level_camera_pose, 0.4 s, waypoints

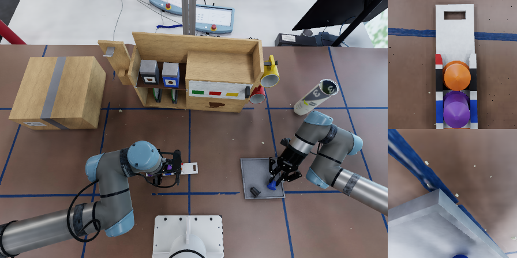R 351 784 55, -36 65 -67, 88 0 -47, 25. L -131 794 103, 0 100 -1, 6 -1 -100, 47. Camera 811, 2 94 34, 100 -2 0
R588696264464565433588500453025 L467699276500600499506499400047

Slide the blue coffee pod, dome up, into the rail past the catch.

R585687264465568436590507458000 L467699276500600499506499400007
